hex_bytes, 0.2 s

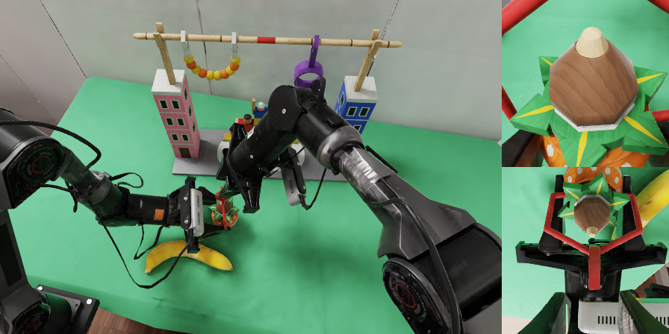R -47 537 277, -50 87 -7, 16 1 -99, 29. L -61 675 273, 87 48 12, 13 1 -99, 57. Camera 724, 0 86 51, 100 0 0

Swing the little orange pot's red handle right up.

803806801800800800B238057FE7FF800800800D75
